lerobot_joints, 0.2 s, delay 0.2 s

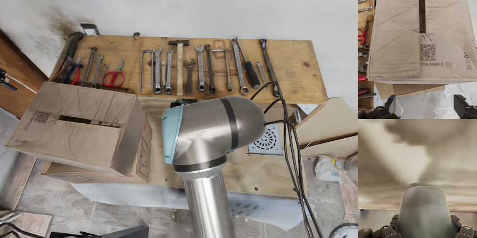R joints 107 -23 104 -230 -100 6, 678 -17 55, 86 7 -51, -8 100 0, 77. L joints 105 -92 101 -92 -107 -68, 414 473 424, -3 -30 -95, -99 11 0, 87. Camera 171 -66 886, 43 8 -90, 8 -100 -5
{"right_j1.pos": 106.5, "right_j2.pos": -23.4, "right_j3.pos": 104.0, "right_j4.pos": -229.7, "right_j5.pos": -100.0, "right_j6.pos": 6.0, "right_grip.pos": 88, "left_j1.pos": 105.1, "left_j2.pos": -91.8, "left_j3.pos": 100.7, "left_j4.pos": -92.3, "left_j5.pos": -106.6, "left_j6.pos": -67.5, "left_grip.pos": 100}

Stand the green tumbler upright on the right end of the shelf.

{"right_j1.pos": 106.8, "right_j2.pos": -23.8, "right_j3.pos": 105.4, "right_j4.pos": -230.9, "right_j5.pos": -100.2, "right_j6.pos": 6.2, "right_grip.pos": 58, "left_j1.pos": 105.1, "left_j2.pos": -91.8, "left_j3.pos": 100.7, "left_j4.pos": -92.3, "left_j5.pos": -106.6, "left_j6.pos": -67.5, "left_grip.pos": 100}
